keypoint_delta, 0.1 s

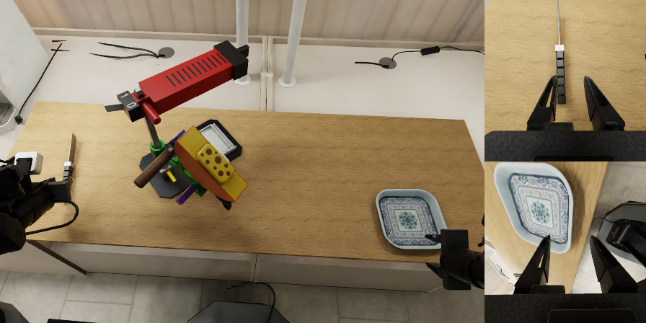R 399 679 201, -1 88 47, 0 47 -88, 48. L -428 671 365, -6 64 77, 100 0 7, 34. Camera 774, 0 85 53, 100 0 0

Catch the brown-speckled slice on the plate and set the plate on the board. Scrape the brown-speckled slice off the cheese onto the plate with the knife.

R500500500499498504500502496 L493510507501501500492501497
